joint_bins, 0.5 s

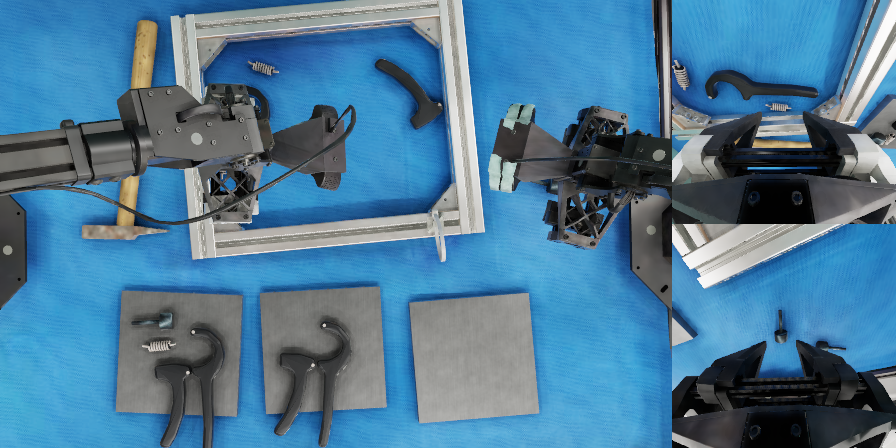R joints -19 -12 61 0 42 -4, 65 -286 38, 0 -1 -100, 96 -26 0, 45. L joints 15 20 17 3 65 12, 95 125 38, -1 21 -98, -100 -3 1, 59. Camera 1 -3 836, 2 -1 -100, -2 -100 1

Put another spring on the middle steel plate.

128 128 128 128 128 128 181 128 128 129 128 127 128 243
